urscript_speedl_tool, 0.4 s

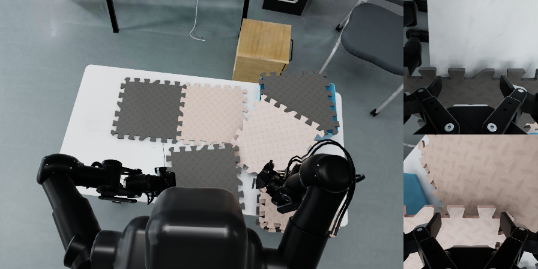R 344 1095 239, 37 87 32, -48 48 -74, 87. L -109 1184 231, 27 95 15, -8 -14 99, 88. Camera 1219, 2 93 36, 100 -2 0

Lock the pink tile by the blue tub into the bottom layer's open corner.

speedl(in_tool([-0.001, 0.000, 0.000, 0.00, 0.00, 0.00]), a=5) # right
rq_move(8) # right
speedl(in_tool([0.001, -0.001, 0.001, 0.00, 0.00, 0.00]), a=5) # left
rq_move(0) # left
